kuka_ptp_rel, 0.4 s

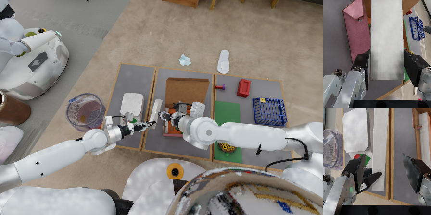R joints 13 54 -59 128 142 14 59, 366 101 456, 37 53 -76, 0 -82 -57, 49. L joints -30 3 106 -124 -112 4 13, 334 157 398, 49 -72 -49, -14 -63 77, 40. Camera 129 67 1183, 36 6 -93, 14 -99 -1

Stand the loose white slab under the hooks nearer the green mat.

R: PTP_REL {A1 0.06, A2 0.00, A3 0.01, A4 0.00, A5 -0.08, A6 -0.02, A7 0.01}
R: GRIP(49.1)
L: PTP_REL {A1 0.47, A2 -1.28, A3 0.92, A4 -1.98, A5 -4.91, A6 -4.17, A7 -2.54}
L: GRIP(27.2)
